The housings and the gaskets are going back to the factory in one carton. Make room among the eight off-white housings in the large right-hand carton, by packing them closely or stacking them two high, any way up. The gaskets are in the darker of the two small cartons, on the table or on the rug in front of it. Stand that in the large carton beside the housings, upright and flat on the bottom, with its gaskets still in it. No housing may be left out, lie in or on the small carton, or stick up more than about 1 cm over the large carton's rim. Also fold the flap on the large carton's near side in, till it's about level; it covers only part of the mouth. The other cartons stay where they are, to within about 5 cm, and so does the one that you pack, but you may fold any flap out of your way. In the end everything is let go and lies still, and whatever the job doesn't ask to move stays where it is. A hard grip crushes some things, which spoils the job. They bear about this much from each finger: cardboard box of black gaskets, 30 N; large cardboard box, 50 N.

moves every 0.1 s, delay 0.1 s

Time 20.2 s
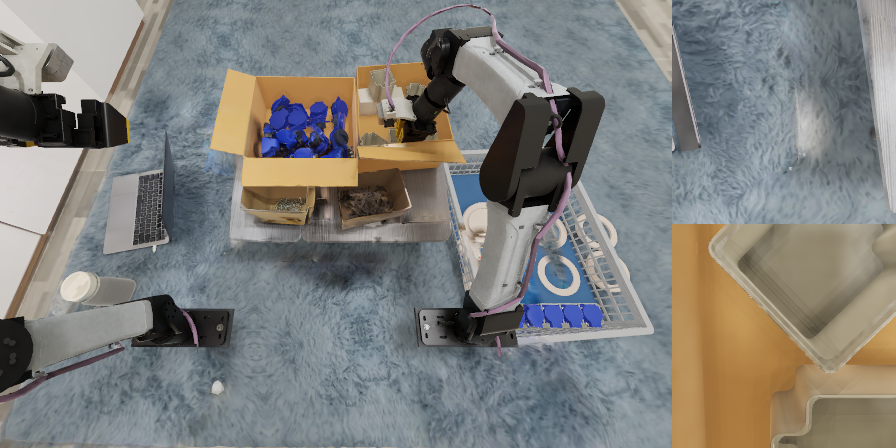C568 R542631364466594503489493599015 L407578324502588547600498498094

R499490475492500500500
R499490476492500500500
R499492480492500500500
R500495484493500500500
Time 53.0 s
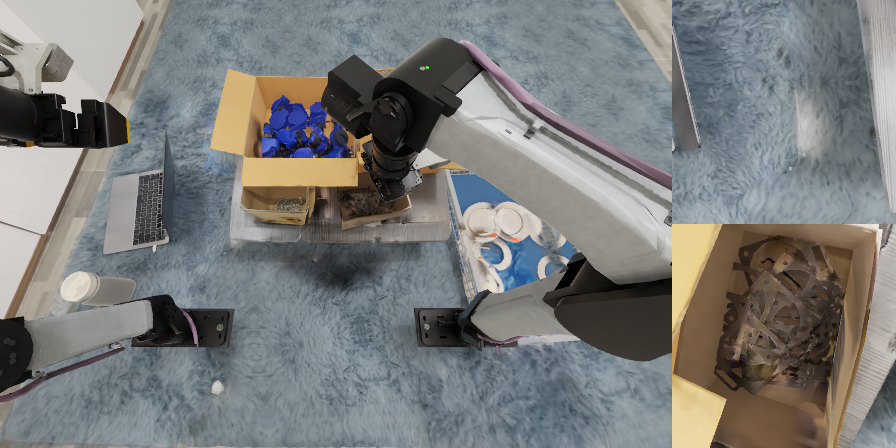C568 R527600316514595528540521411017 L407578324502588547600498498094

R500502500
R499502500
R498502501
R498502501
R498502501
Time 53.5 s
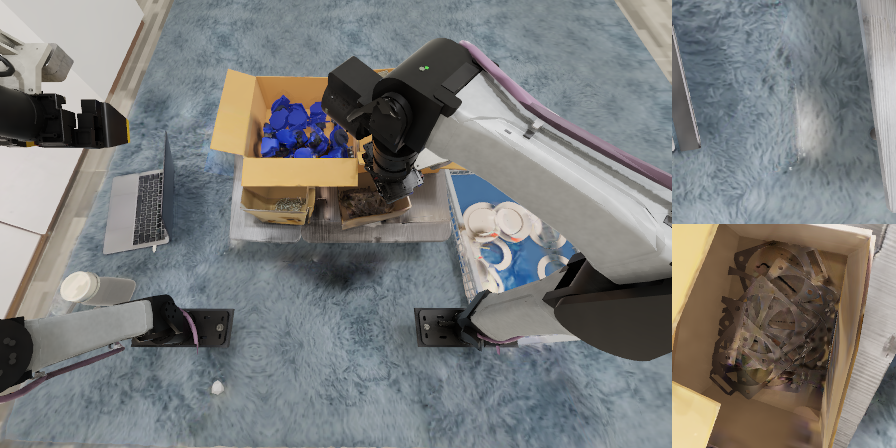C568 R527600316515595528540520410017 L407578324502588547600498498094

hold
hold
hold
hold
R495507502502500502513
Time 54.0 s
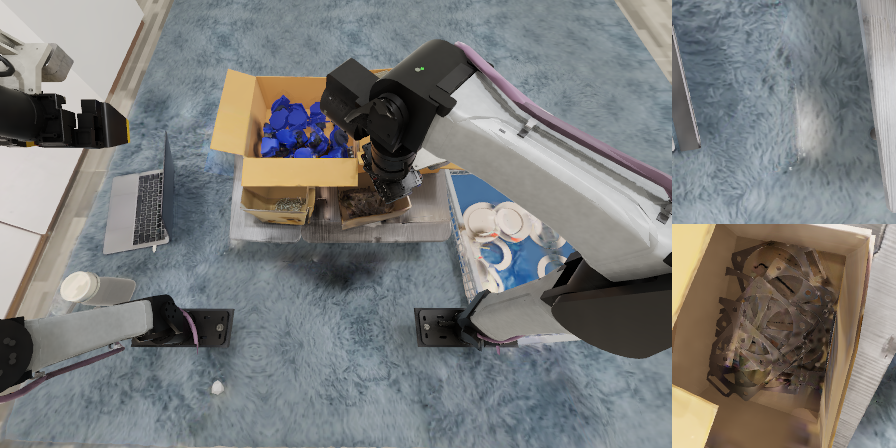C568 R527600316515595527540519410017 L407578324502588547600498498094

R491515503503501504513
R490531500502501504507
R489540498501502504500
R490542496501502504500
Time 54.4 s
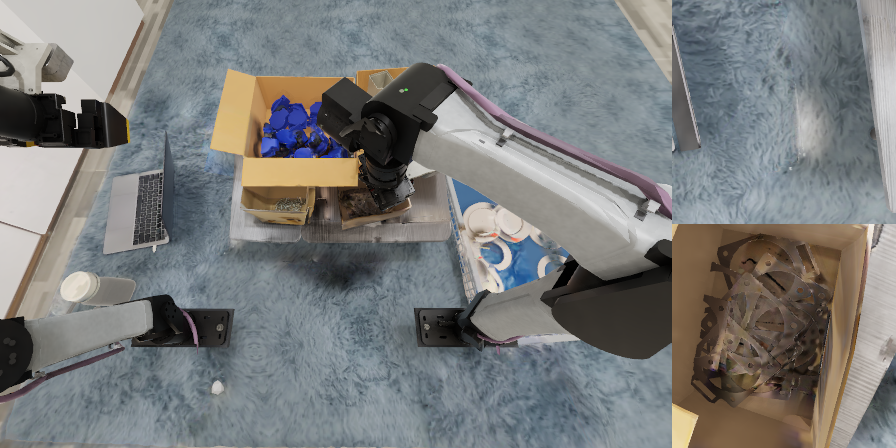C568 R526610314517595525540516410030 L407578324502588547600498498094

R489539496501501504500
R490532498501501505500
R491528501501501505500
R492525504501501505500
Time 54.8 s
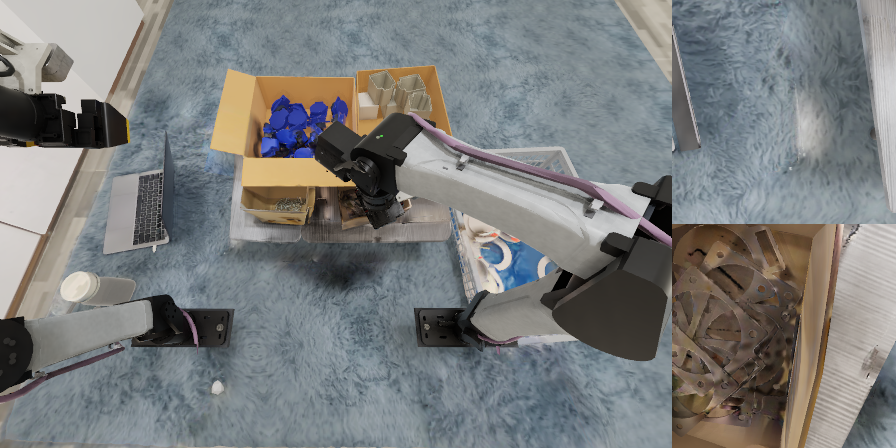C568 R525622312518595524540515410030 L407578324502588547600498498094

R492526505501501504500
R493527505500501503500
R495527505500501503500
R498523503499501502500
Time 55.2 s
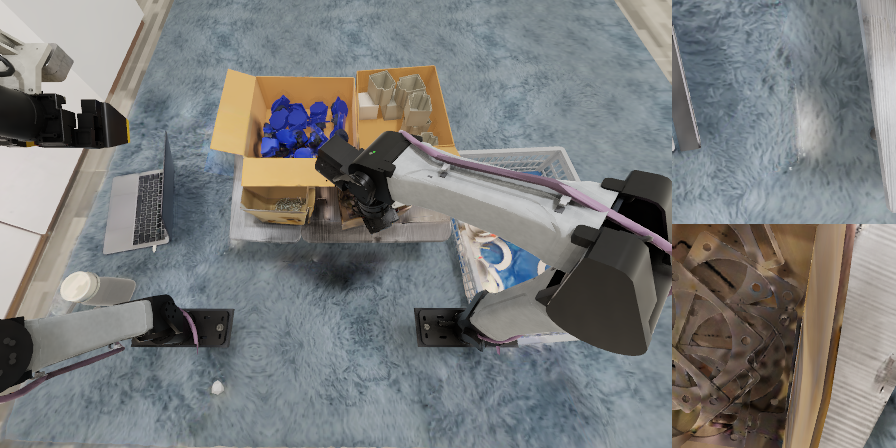C568 R524630313518595524540515410030 L407578324502588547600498498094

R500519501
R499512501
R499507501
R498504501
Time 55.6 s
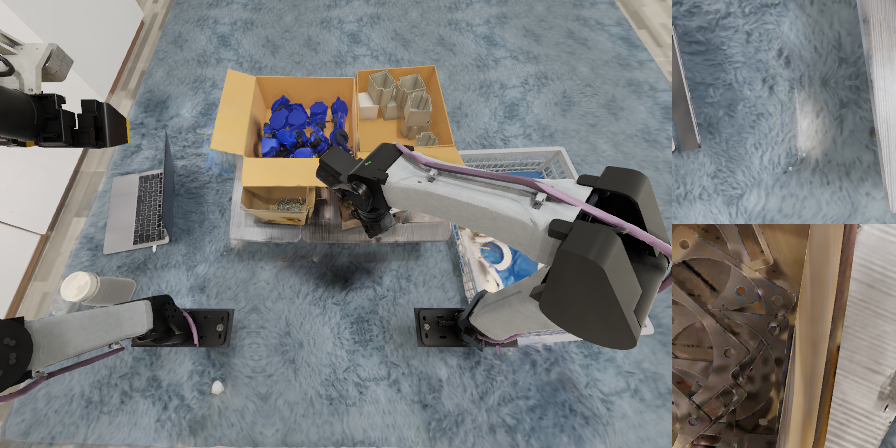C568 R524634313518595524540516410030 L407578324502588547600498498094

R499504500
R500503500
R500503499
R501503499
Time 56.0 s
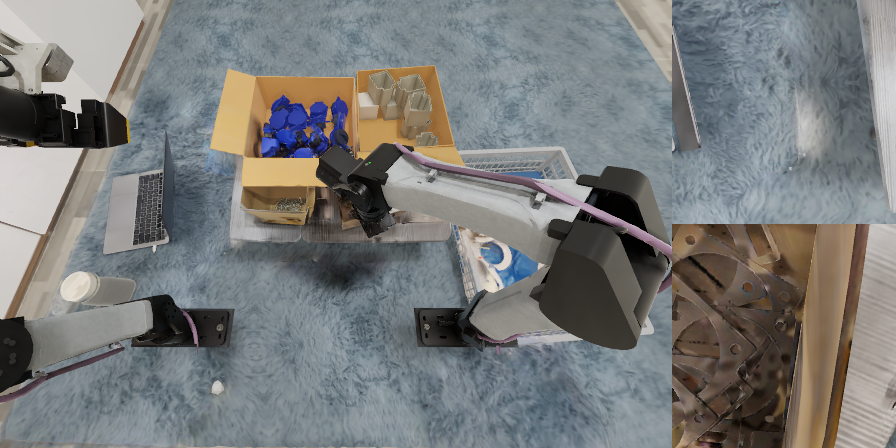C568 R524634313517596524540516410030 L407578324502588547600498498094

R500502499
hold
hold
hold
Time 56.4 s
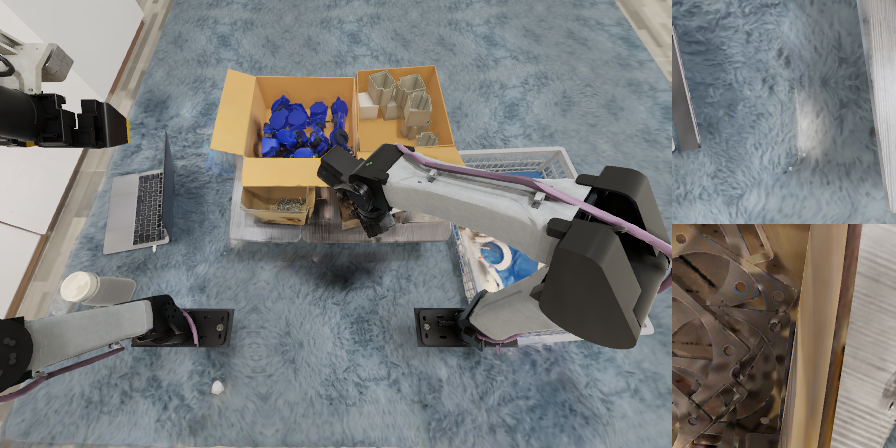C568 R524635313516596523539516409030 L407578324502588547600498498094

hold
R500500501500501499476
R500500501500500499476
R500500501500500499489
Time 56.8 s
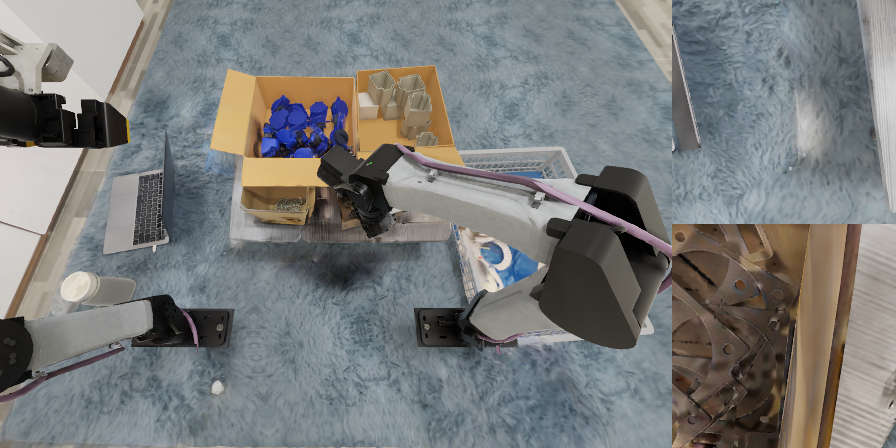C568 R524635313516596523539516409003 L407578324502588547600498498094

hold
hold
hold
hold
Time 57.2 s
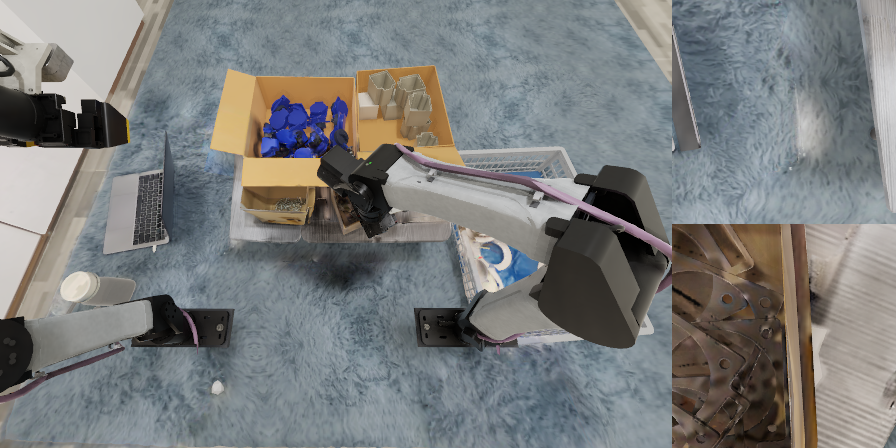C568 R524635313516596523539515409003 L407578324502588547600498498094

hold
hold
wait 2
R503494496501494501500
R506488492502488502500
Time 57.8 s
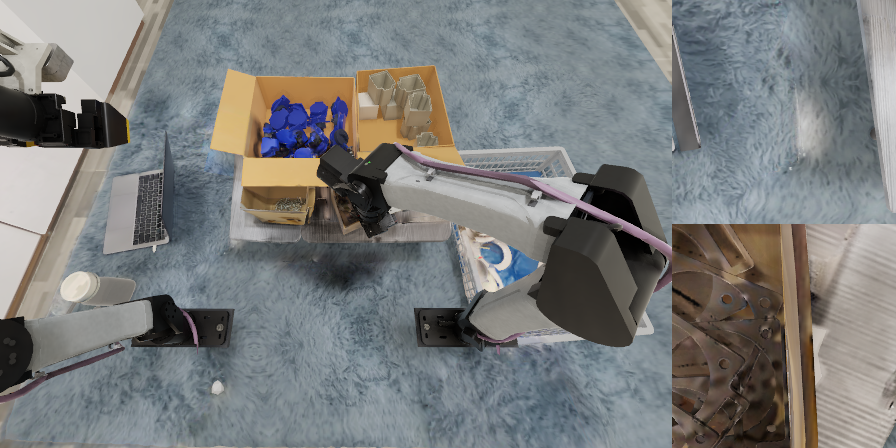C568 R524635313517596523540515409003 L407578324502588547600498498094

R512487479502482502500
R516487469502479503500
R519487462501478502500
R520489459500478501500
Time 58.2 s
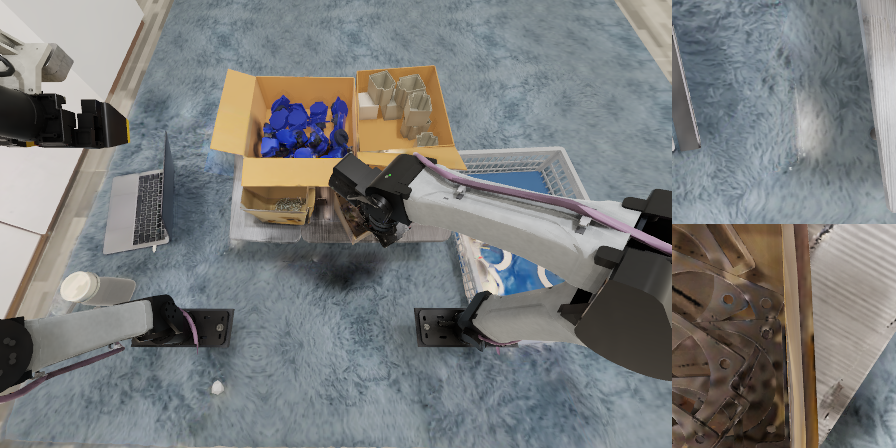C568 R530632305513596526555515418003 L407578324502588547600498498094

R525481457498478499500
R531473455496478497500
R530460461497478497500
R529453466497477497500
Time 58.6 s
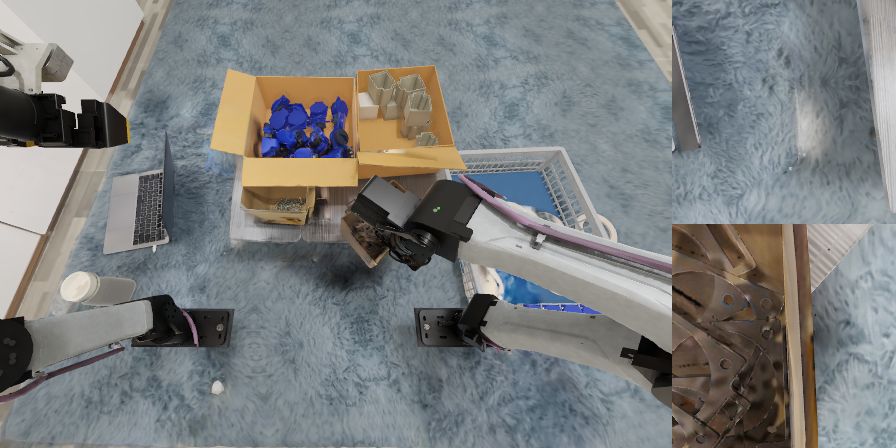C568 R537624293507596528572515432003 L407578324502588547600498498094

R519443480500478499500
R509434493502479501500
R501430502504478504500
R498430506505476505500
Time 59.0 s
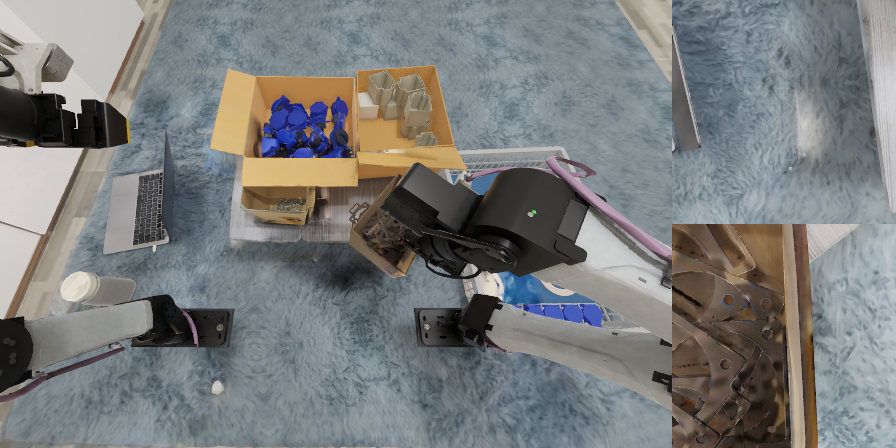C568 R540603291500595532584517449003 L407578324502588547600498498094

R496439519505474505500
R494447531504472504500
R496465548503472502500
R496478558503472501500
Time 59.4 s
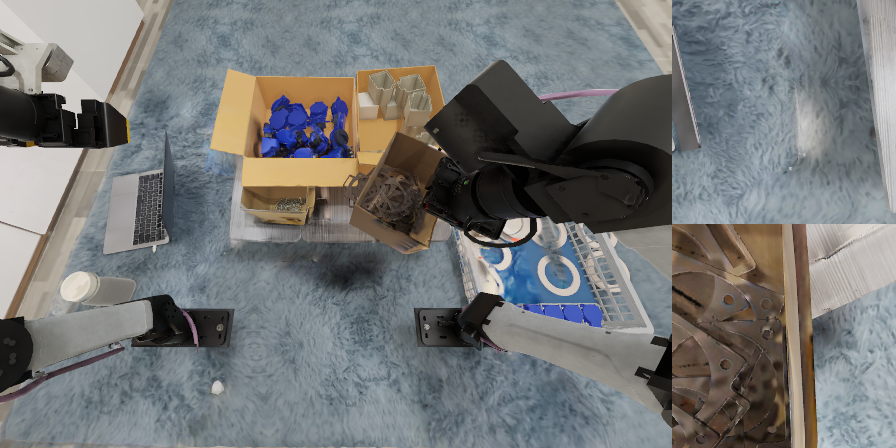C568 R541585301492593535591521465003 L407578324502588547600498498094

R497489562502473501500
R495491565503473502500
R494490567504474503500
R495489568505475503500
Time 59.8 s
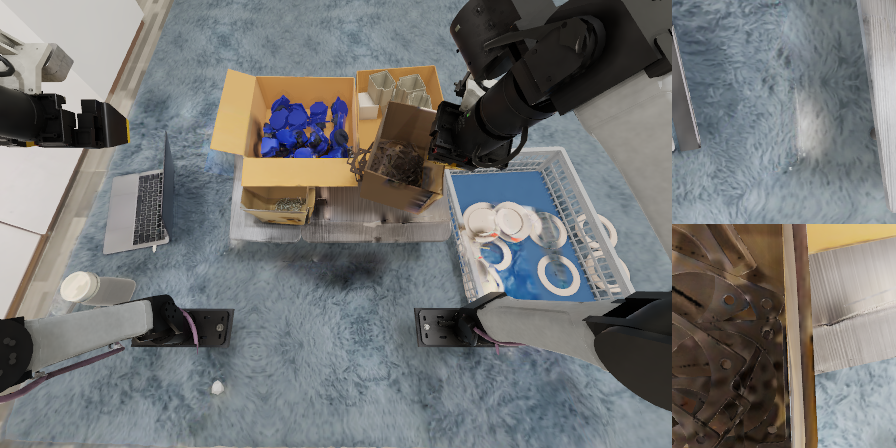C568 R545586322491596527597514481003 L407578324502588547600498498094

R496489567506478503500
R497491565506480503500
R496496558506484503500
R496501553507487503500
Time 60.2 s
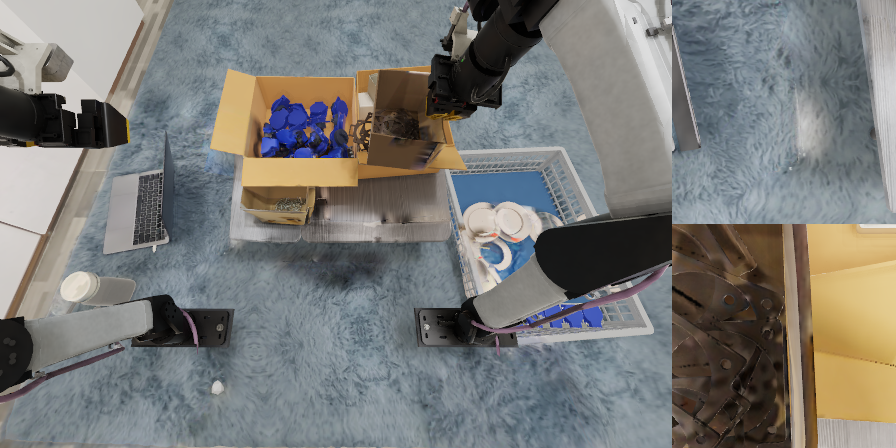C568 R546586345488596527599513497003 L407578324502588547600498498094

R495507547506490504500
R494510546506493505500
R494513547507494505500
R493514548507495505500
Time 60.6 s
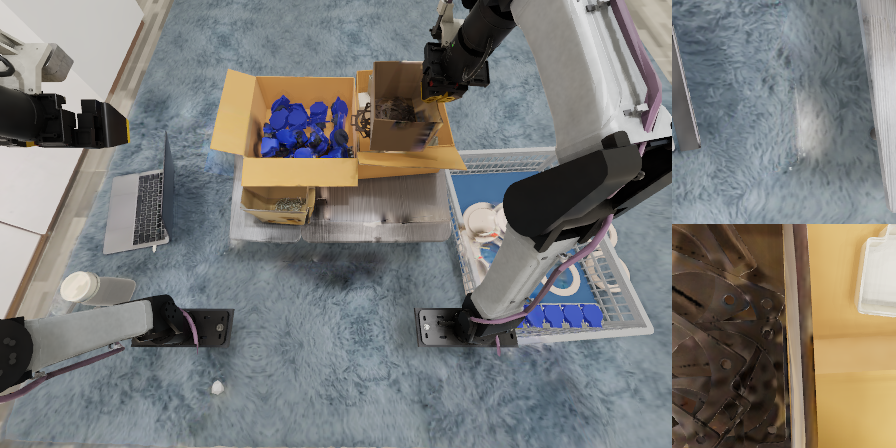C568 R547593358488596525599512503003 L407578324502588547600498498094

R493512545507496505500
R493508542508496506500
R493501533508497506500
R494494526508498506500
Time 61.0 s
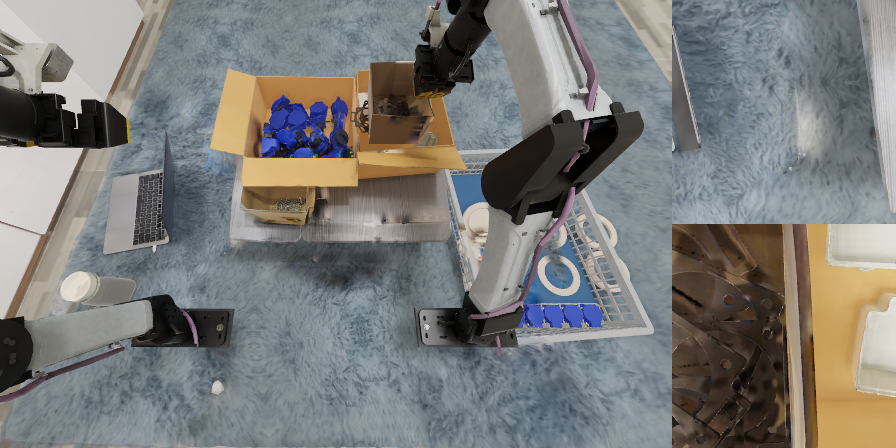C568 R548601369487596525599511506003 L407578324502588547600498498094

R493489519508498506500
R493489512507498506500
R493491507505498505500
R493491506505499505500
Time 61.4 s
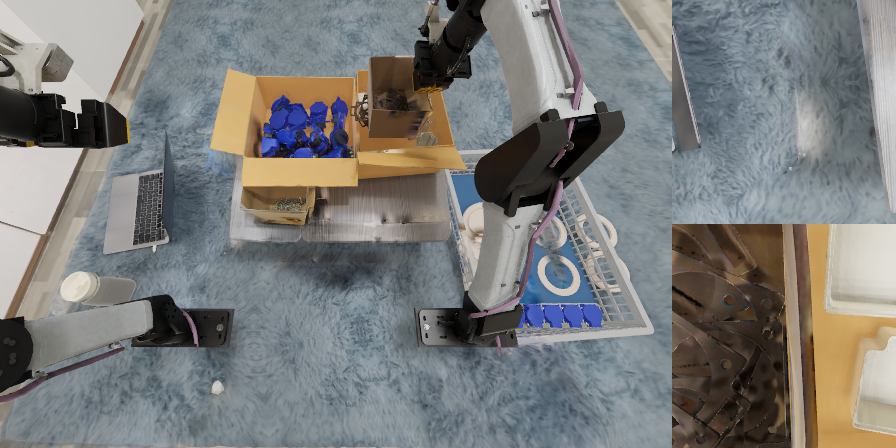C568 R548600372487595528599512507003 L407578324502588547600498498094

R493491506505499505500
R493491506504499505500
R494492506504499505500
R496492504504499504500
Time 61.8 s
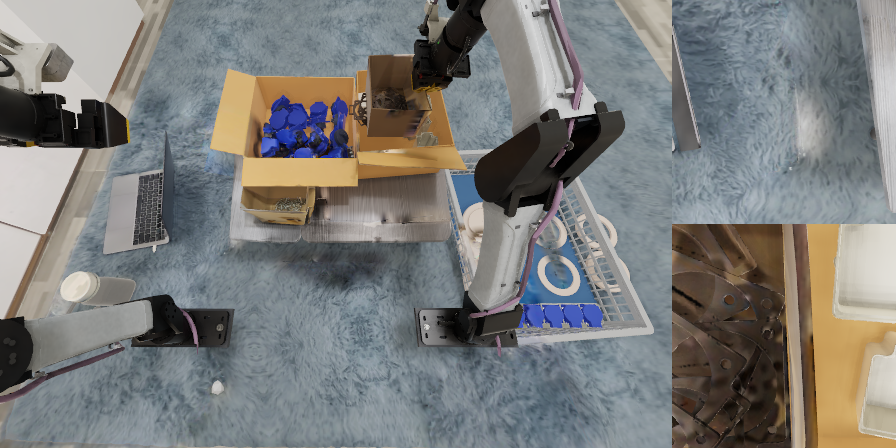C568 R547600373484594529599514508003 L407578324502588547600498498094

R497493504503500502500
R499494502
R500495500
R500496499
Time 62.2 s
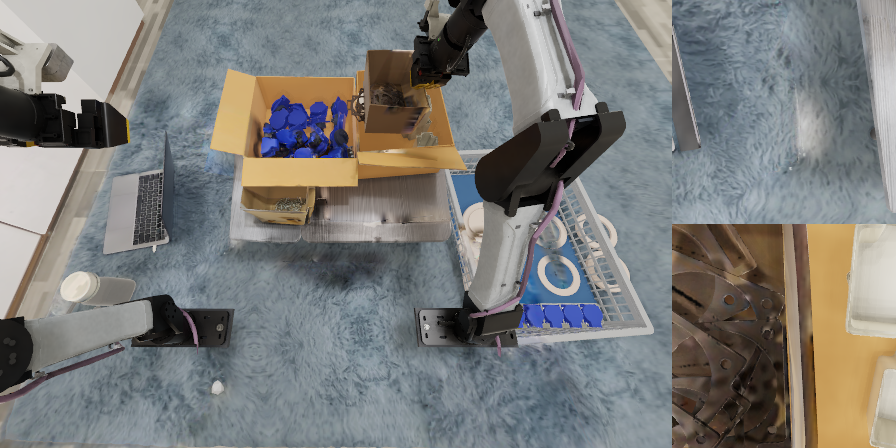C568 R546598374482593532598516509003 L407578324502588547600498498094

hold
hold
hold
R500501498
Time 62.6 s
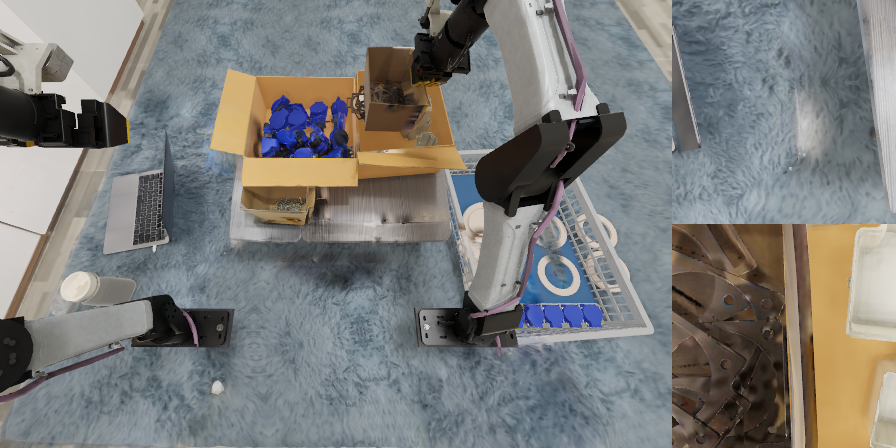C568 R546598374482593532598516509003 L407578324502588547600498498094

R500502499
R500502499
R500502500
R500503500
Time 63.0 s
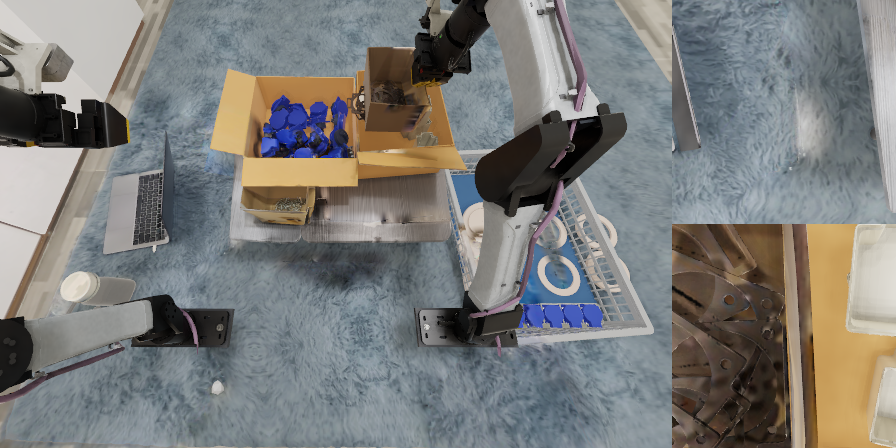C568 R546598374482593531598516509003 L407578324502588547600498498094

R500503500
R501503501
R501503501
R501502500
R500502500
R497510500497500499500
R495517500495500499500
R495522502494500499500
R494525504494500499500
R494527505495500499500
R495527505496500499500
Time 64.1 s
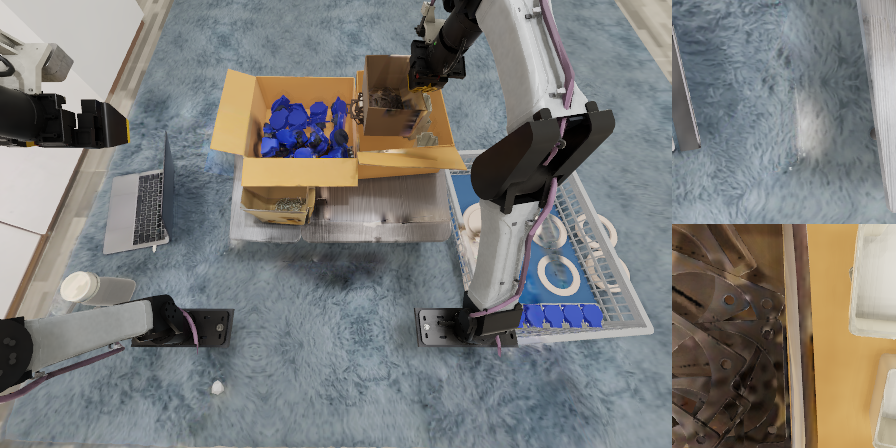C568 R545603374483595527598516508003 L407578324502588547600498498094

R496526506499500499500
R496523509502500500500
R497523509504500500500
R496515509507500501500
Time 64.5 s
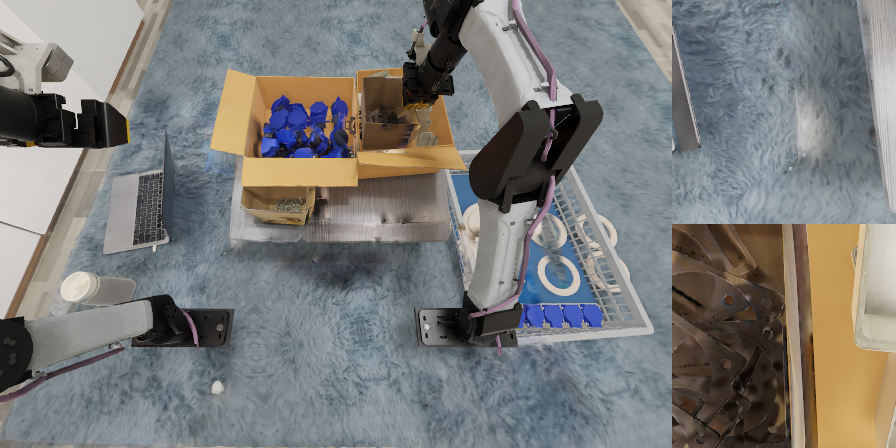C568 R545618374485597519599514506003 L407578324502588547600498498094

R496513508509500501500
R496512508509499502500
R496512508508499501500
R496512508507499501500
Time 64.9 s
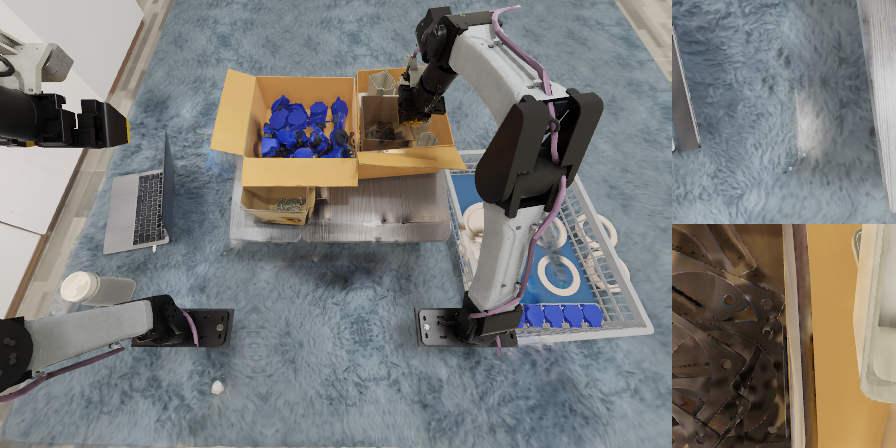C568 R545628373485597519599514506003 L407578324502588547600498498094

R497508506506499501500
R497504504505499501500
R497500503504499501500
R497500501503499501500
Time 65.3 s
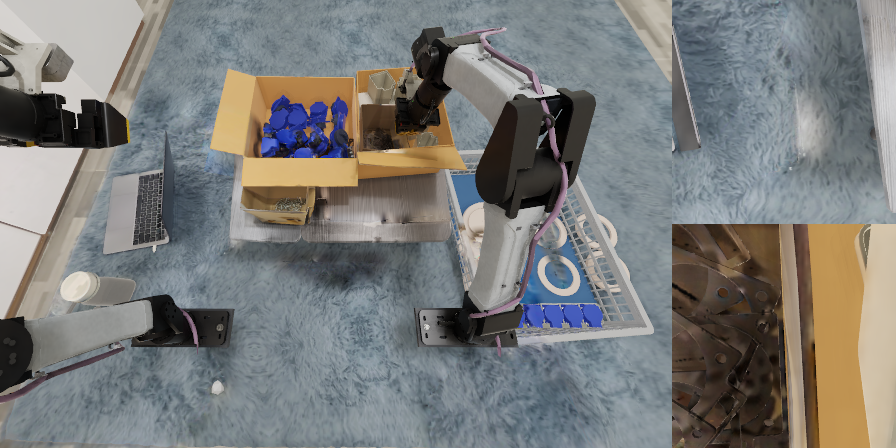C568 R545635373485597519599514506003 L407578324502588547600498498094

R497499500
R498499501
R498499501
R498499500
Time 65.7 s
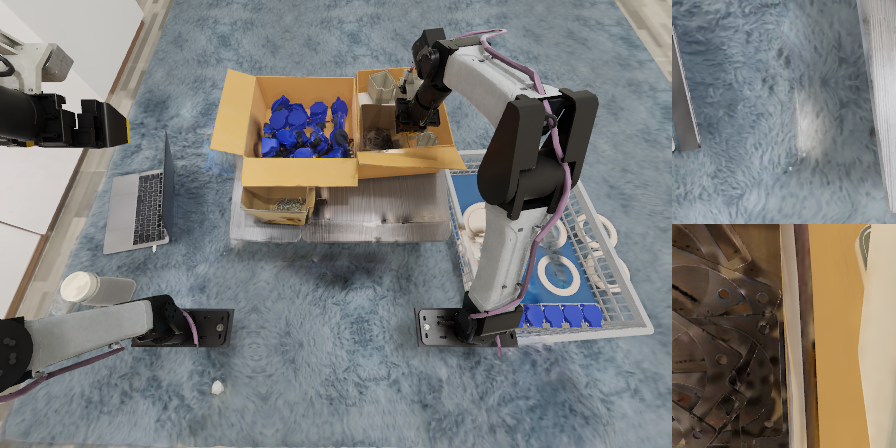C568 R545635373485597520599514507003 L407578324502588547600498498094

R498499500
R498499500
R498499500
R498499500
R498499500
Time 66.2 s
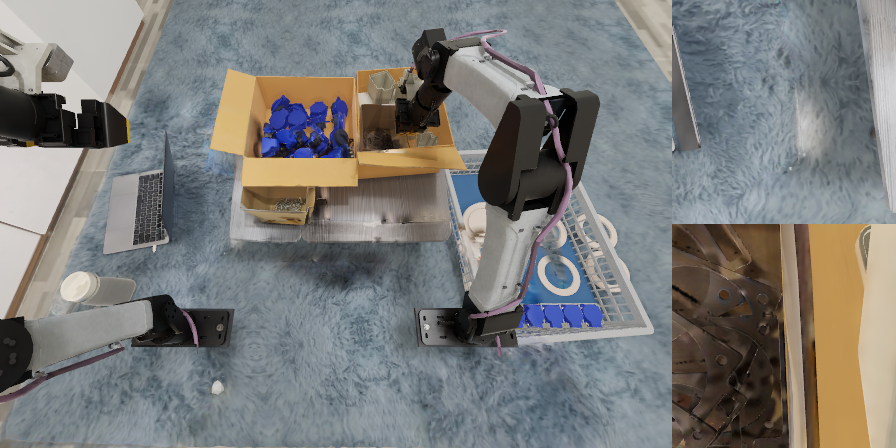C568 R545635373484597521599515507003 L407578324502588547600498498094

R498499500
R498499500
R498499500
R498499500
R498499500
hold
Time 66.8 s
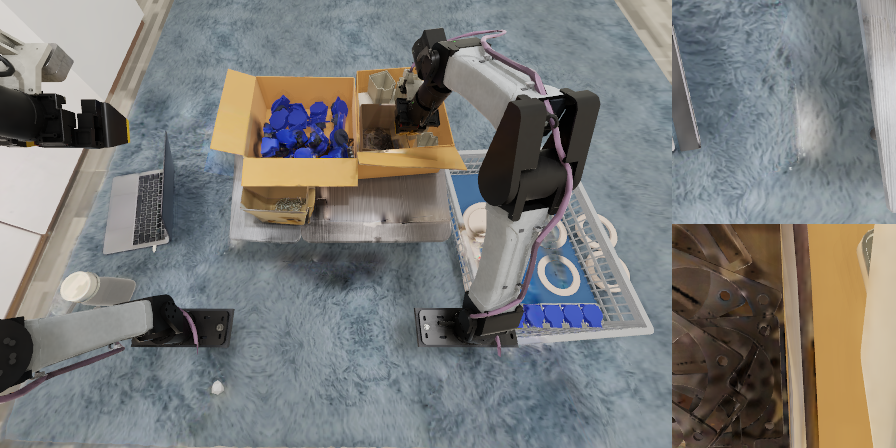C568 R545635374484596522599515507003 L407578324502588547600498498094

hold
hold
hold
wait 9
R501499500500501499510
